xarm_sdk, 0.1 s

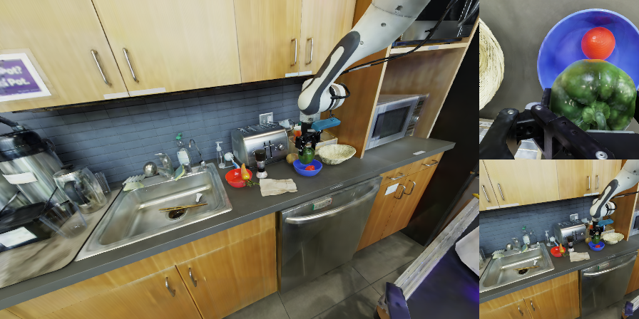R 573 -53 253, 0 0 -100, 3 100 0, 79. Camera 75 560 600, 82 -37 -43, -46 -88 -12
arm.set_servo_cartesian([572.6, -53.0, 253.2, 179.9, -0.2, 178.1])
arm.set_gripper_position(769)

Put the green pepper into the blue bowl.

arm.set_servo_cartesian([576.9, -53.1, 223.9, 179.8, -0.2, 178.7])
arm.set_gripper_position(378)
